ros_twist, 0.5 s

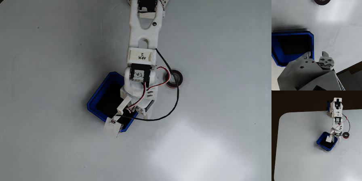R 289 -42 65, 32 -7 -95, 61 78 14, 28. Camera 350 -40 688, -18 -1 -98, 7 100 -3

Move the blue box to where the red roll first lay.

twist: {linear: {x: 0.002, y: -0.004, z: -0.043}, angular: {x: -0.01, y: -0.03, z: -0.02}}
gripper: {position: 0.011}
